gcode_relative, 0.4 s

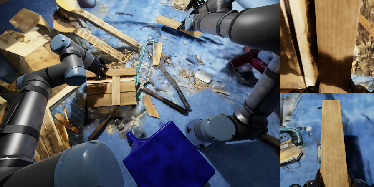R 587 -673 118, 54 24 -81, 40 -92 -1, 43. L 579 -83 116, -9 -35 -93, 82 -55 13, 43. Camera 144 -11 783, 30 -21 -93, -60 -80 -2

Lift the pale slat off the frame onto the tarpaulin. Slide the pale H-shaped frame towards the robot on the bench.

T1 G91 G1 X12.9 Y-43.9 Z-56.1 A0.0 B0.0 C-0.2 S3.2
T2 G91 G1 X0.5 Y0.0 Z1.0 A-0.1 B-0.2 C0.0 S2.8
